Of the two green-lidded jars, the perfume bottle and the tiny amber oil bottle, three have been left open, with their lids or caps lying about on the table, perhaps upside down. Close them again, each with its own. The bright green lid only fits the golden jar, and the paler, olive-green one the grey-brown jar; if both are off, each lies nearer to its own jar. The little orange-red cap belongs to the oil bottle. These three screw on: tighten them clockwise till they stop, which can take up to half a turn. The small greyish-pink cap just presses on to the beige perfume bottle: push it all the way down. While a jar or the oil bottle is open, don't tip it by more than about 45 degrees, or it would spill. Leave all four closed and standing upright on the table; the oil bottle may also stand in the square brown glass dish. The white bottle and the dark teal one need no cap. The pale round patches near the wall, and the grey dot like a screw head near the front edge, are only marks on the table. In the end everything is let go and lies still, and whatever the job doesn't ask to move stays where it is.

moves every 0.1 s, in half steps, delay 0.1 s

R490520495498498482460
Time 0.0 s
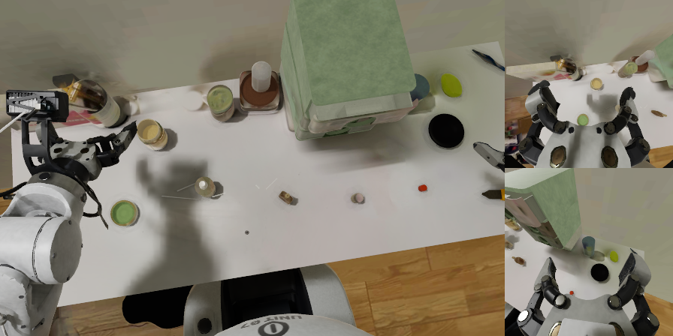C579 R607653301451526583586501551121e611666180 L435648298501558582600500499120e406660192

R481538490496494465460
R467556485491490449460
R463568484490490439460e508484477
R456570481488484436471e527470475
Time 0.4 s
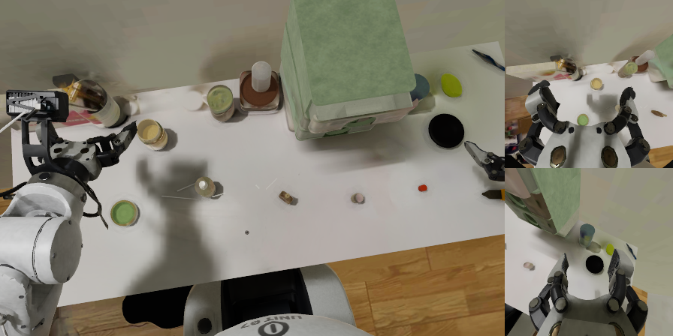C579 R604662299459543580582479554070e611665179 L435648298501558582600500499120e406660192

R454574475482478438486
R451576473476472437500
R449578473474468437500e580434524
R447574472470464443500e597414552
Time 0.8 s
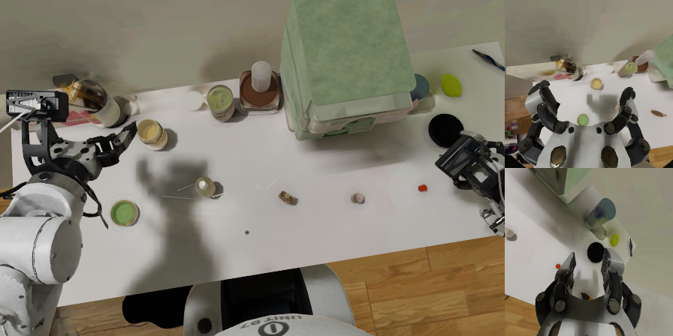C579 R596677295474569567556454569049e619658179 L435648298501558582600500499120e406660192

R447578466463464448500
R443572466458462457500
R439568464453462465500
R438562459446470474500e529416668
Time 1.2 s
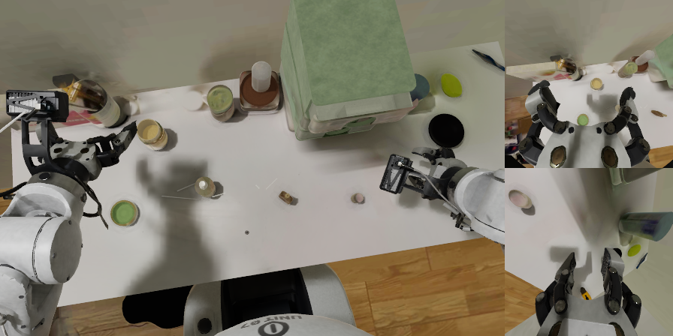C579 R584693288486591539521464591049e635643197 L435648298501558582600500499120e406660192

R433556451442478482500e469522642
R409526446447490488500e457520640
R381500441455496489500e455474662
R397476449471496485500e462436651
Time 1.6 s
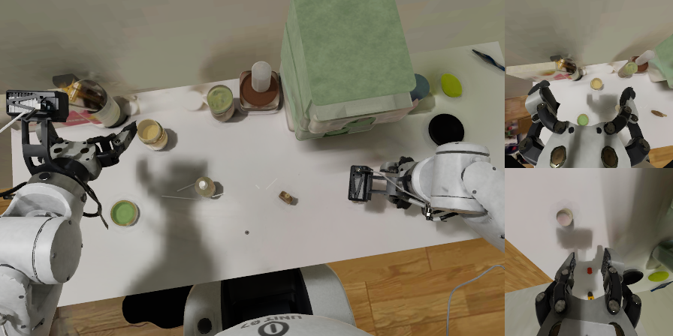C579 R572702279491599509510492599049e635637220 L435648298501558582600500499120e406660192

R418464453484496480500e464416637
R453468467492496481500e474428598
R482476482498496484500e484446561
R498486498503498490500e493472525
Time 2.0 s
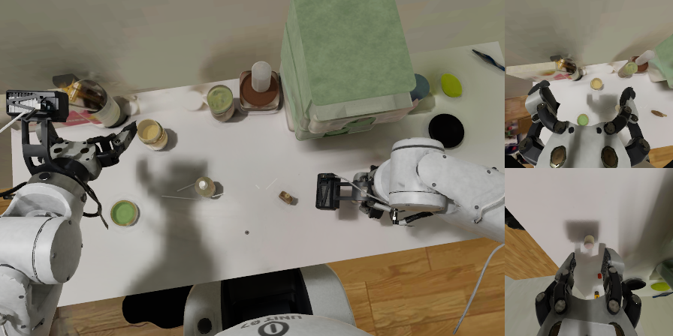C579 R560699272497600499509501600049e631630237 L435648298501558582600500499120e406660192

R500494502
hold
hold
hold
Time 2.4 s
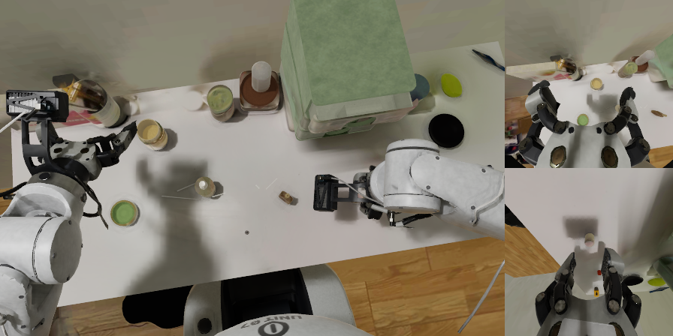C579 R560697272500600500508500600049e630627239 L435648298501558582600500499120e406660192

R498522500
R498544502
R500548496
R500538496
R500528498e497492508
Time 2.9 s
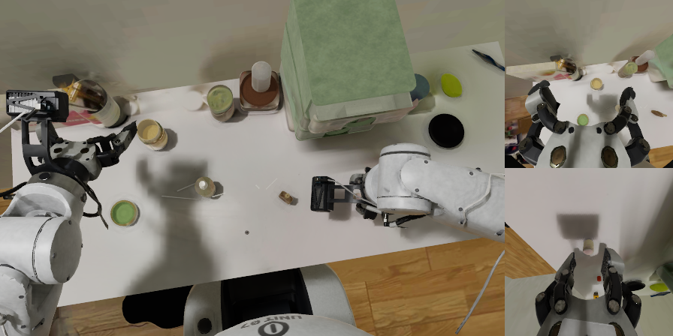C579 R559704273500600501508499600049e629629240 L435648298501558582600500499120e406660192

R500522498e497488510
R504510502
R502504502
hold
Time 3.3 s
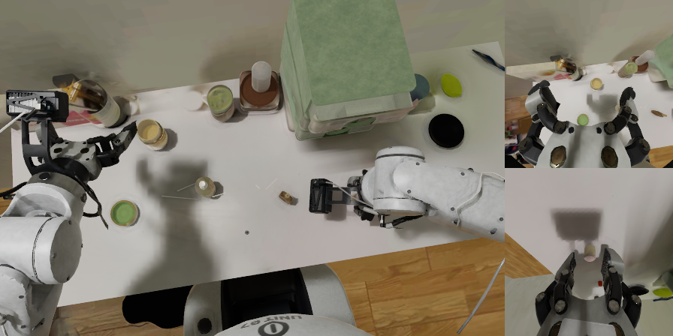C579 R559708272500600500508500600049e629628241 L435648298501558582600500499120e406660192

hold
R500500502500500500460
R500500500500500500460
R500500500500500500464
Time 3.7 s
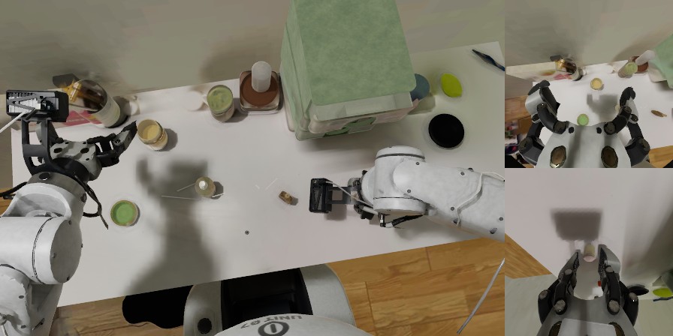C579 R559708272500600500508500600029e629628241 L435648298501558582600500499120e406660192

R500500500500500500480
R500500500500500500480
R500500500500500500480
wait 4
R500470500 L480508478498504500500
R498440498 L460516456494506501500
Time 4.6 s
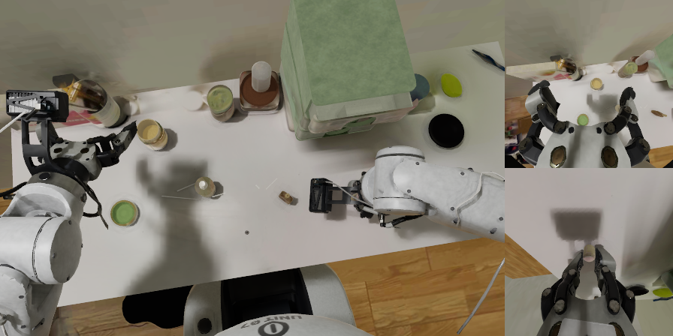C579 R559707272501600500508500600021e628628241 L434648297502558581600499498120e405659190

R459434470 L438524437492506503500e462466400
R424444440 L431526428492510503500e464458384
R399458431500494504490 L418532417489510505500
R397468443 L415534413490510503500
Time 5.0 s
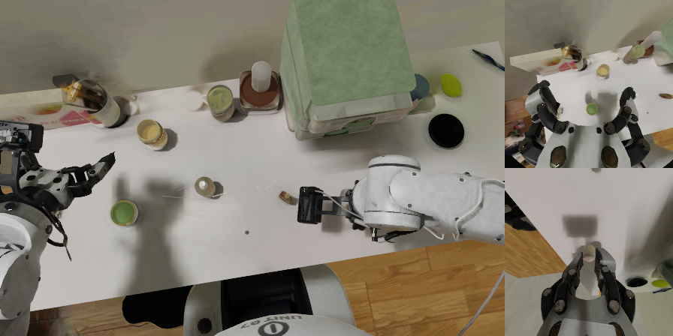C579 R550696264500600500510500600021e624625247 L424653285508562578599500490120e401655172

R393470469e400464594 L415534411490508503500e525478390
R387470486e384462591 L413534411490508501500e522468400
R380470516 L416534415490508503500
R372472529 L418532419492506501500
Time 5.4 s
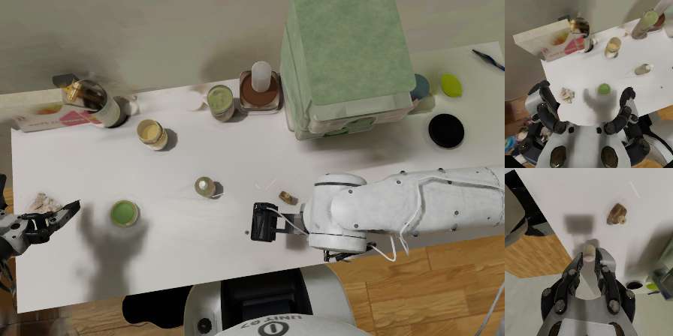C579 R527690258500600500508500600021e605620264 L408659267514567573598501480120e406651152

R377476540 L436526435492506501500e512466445
R383478542e384466530 L447520448494504501500e497456453
R389480543e387464520 L471512471
R391482547 L487506489
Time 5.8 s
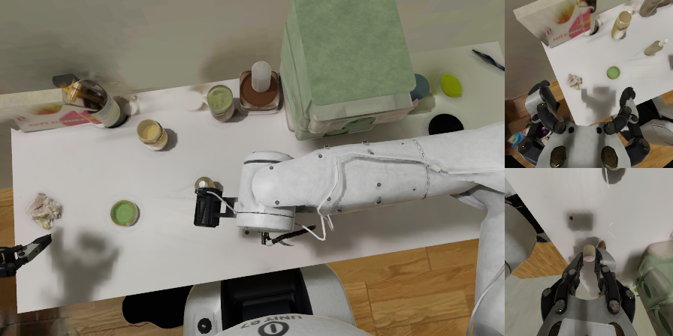C579 R503686266499600500507500600021e580616272 L397663255517570569597501475120e408646142

R384486548
R376484547 Le489474489
R402486536e399470484 Le487470487
R429492525e425466484 L498504496
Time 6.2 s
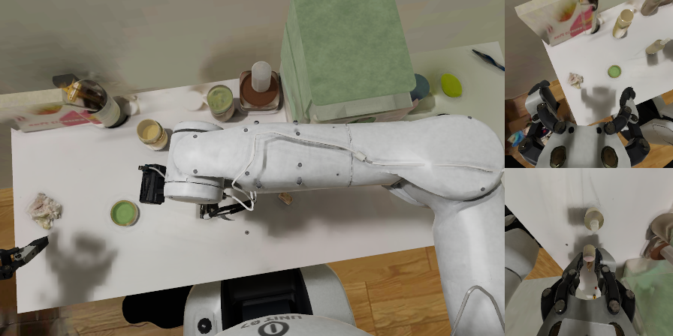C579 R480683275499600500507500600021e559613272 L396663255517570569597501475120e408643140

R470496519
R491498507
hold
hold
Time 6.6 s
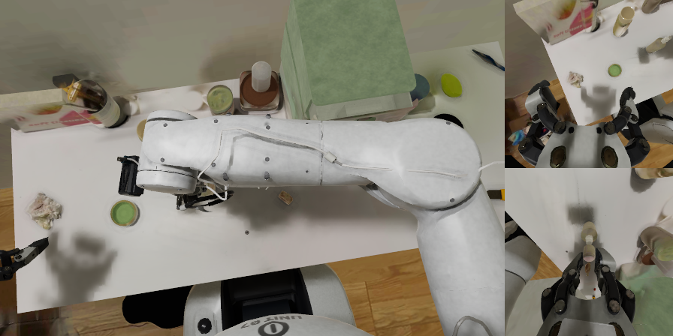C579 R474682278499600501507499600021e551609270 L396663255517571569597501475120e408642140

hold
R500504498
R502510498
R502512498
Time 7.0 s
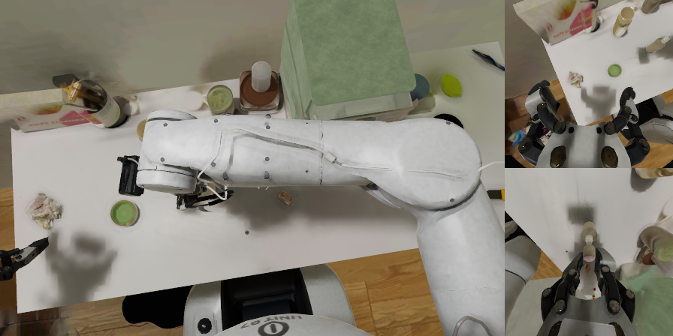C579 R474683278500600500507500600021e551609270 L396663255517571569597501475120e407642139

R502514498e494472497
R502516500e492464497
R505510507
R504510502
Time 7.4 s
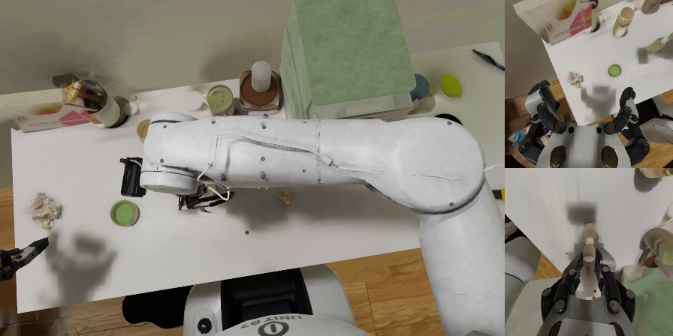C579 R474685278499600500508500600021e550606270 L396663255517570569597501475120e407642139

R500512498
R500512498e490478495
R500514498e488474495
R503510506
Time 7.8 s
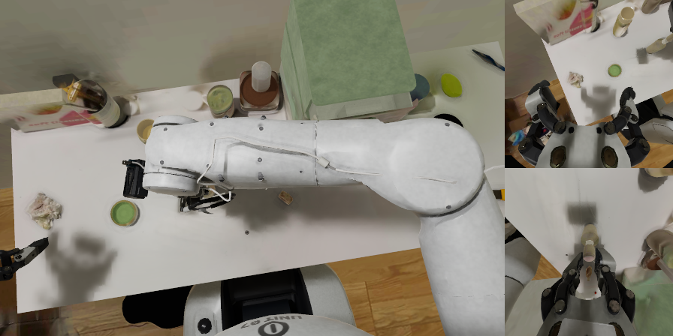C579 R474688277499600500507501600021e549604270 L396663255517570569597501475120e407642139

R502510504
R500512500
R500516498e490492497
R500512498e490488495
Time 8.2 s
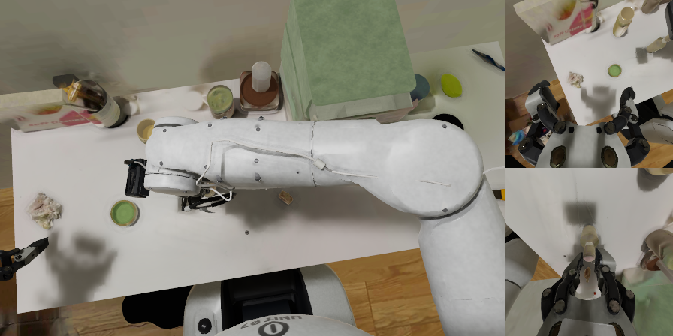C579 R474690278499600500508500600021e548603269 L396663255517570569597501475120e407642139

R502504502
R502504502
R502506502
R500500500
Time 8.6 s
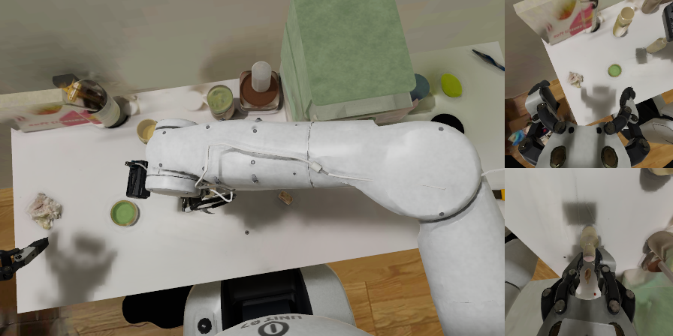C579 R474691278500600500507500600021e547601269 L396663255517570569597501475120e407642139

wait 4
R500506500
R500510500
R500512500
R502512500
R502512500
R502512498
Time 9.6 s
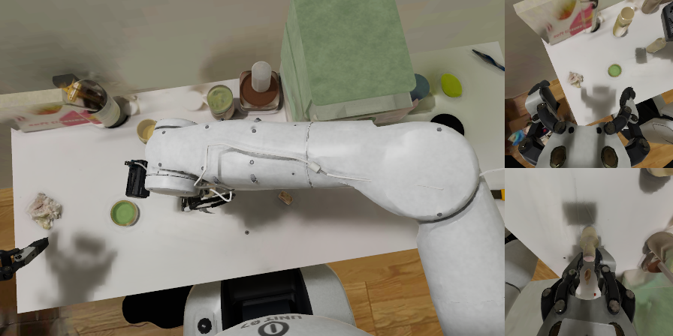C579 R474691278499600500508500600021e547602269 L396663255517570569597501475120e407642139

R502512498
R502508498
R502510498
R502510498
R502510498
R500500500
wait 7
R500500500500500500526
R500500500500500500526
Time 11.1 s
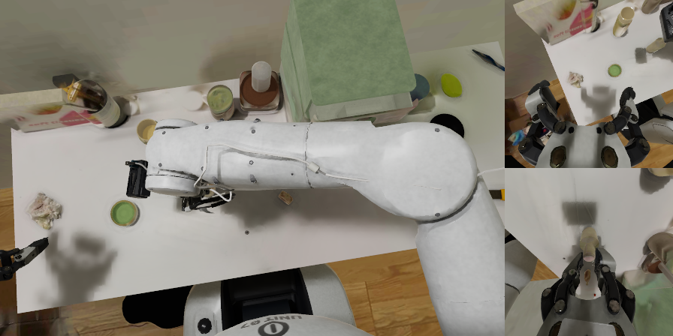C579 R474692278499600500507500600023e547602269 L396663255517570569597501475120e407642139

R506466499500500500515 L530512501500510496460
R510432497500498500500 L558522502501518492460
R549448489500488502500 L591536499503528486460
R593488477500478502500 L609542497506534484471
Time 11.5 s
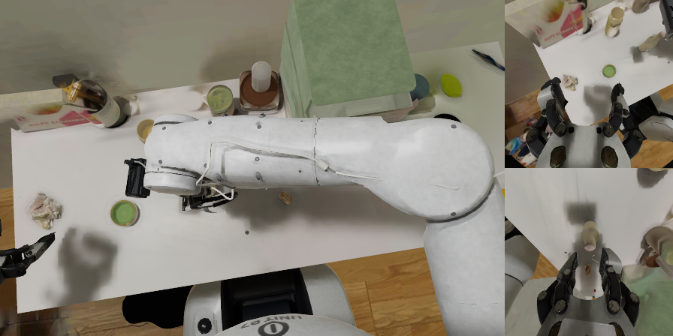C579 R477685277500600500505500600041e551598269 L404666255526569568594498467083e408642139

R625510475500472500500 L615546496508534485483
R631512473500470500500e614470504 L617544498510534483493
R635512476500472498500 L619542500512534481500
R635512478502472498500 L615542500514532481500
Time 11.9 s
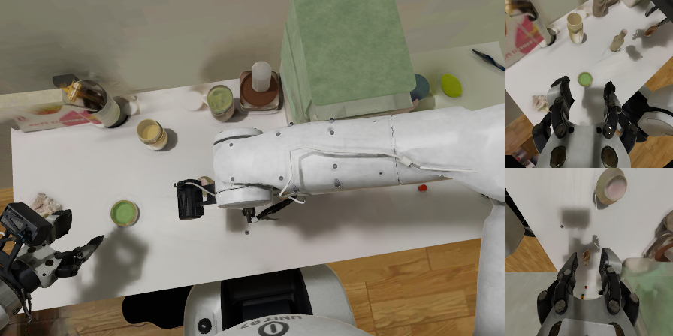C579 R500687272499600500486500599041e573593271 L426675255549560563583491444061e413646139

R628512483500472500500 L615542500516530482500
R622512485500474500500e626514471 L616540502516528480500e527534515
R626512491500474500500e633526458 L612536504518526480500e522528516
R630514487498472502500 L605538497518526482500
